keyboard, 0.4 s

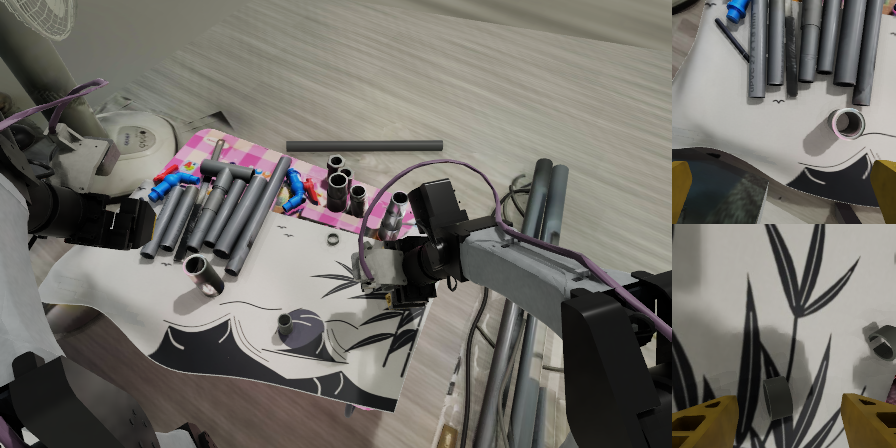R 92 661 333, -38 90 23, -10 -29 95, 54. L -309 477 326, 5 89 46, 99 1 -14, 94. Camera 701, 0 83 56, 100 0 0

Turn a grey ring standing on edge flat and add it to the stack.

R> d2 r7 w3 i2 e13 j8
